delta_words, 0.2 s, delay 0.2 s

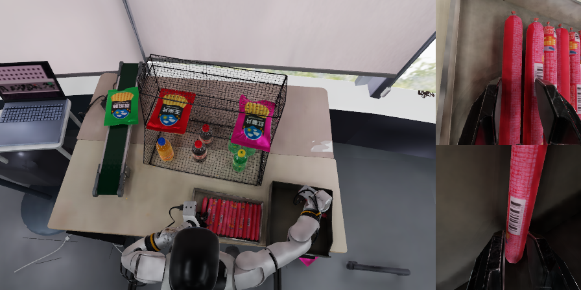R 428 1093 241, 30 95 -4, 73 -20 65, 16. L -49 1091 224, 38 72 58, 91 -40 -11, 28. Camera 1113, 1 90 44, 100 -1 0

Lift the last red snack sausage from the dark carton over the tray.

R left 4 up 17 near 7 tipaway 0 close 13 L right 3 up 16 away 5 tipaway 1 cw 1 tipright 2 open 1
